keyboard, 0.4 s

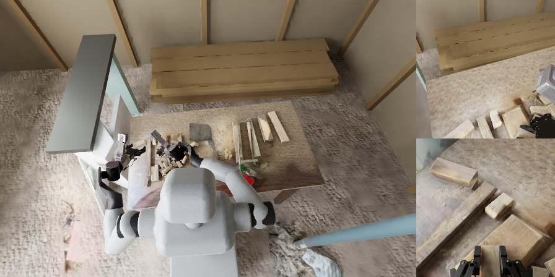R -313 1240 617, -54 71 46, 65 1 76, 24. L -412 1111 563, 17 57 80, 98 0 -21, 71. Camera 1279, -1 87 49, 100 1 0

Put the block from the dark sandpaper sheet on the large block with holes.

R> f2 s1 z17
